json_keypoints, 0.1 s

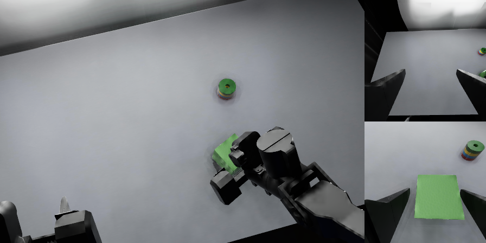R 413 -97 47, 65 29 -71, 41 -91 -1, 86. L 346 247 281, 75 -1 -66, -2 -100 -1, 86. Camera 242 61 744, 36 -10 -93, -25 -97 0
{"right": {"points": [335.3, -132.8, 131.3, 390.9, -49.1, 46.9, 434.4, -145.8, 46.4]}, "left": {"points": [255.1, 247.6, 359.5, 344.3, 193.6, 279.9, 346.7, 299.6, 281.2]}}

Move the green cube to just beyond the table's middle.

{"right": {"points": [337.9, -131.0, 127.7, 397.5, -55.4, 43.4, 433.5, -136.8, 42.9]}, "left": {"points": [255.1, 247.6, 359.7, 344.4, 193.6, 280.2, 346.7, 299.6, 281.5]}}
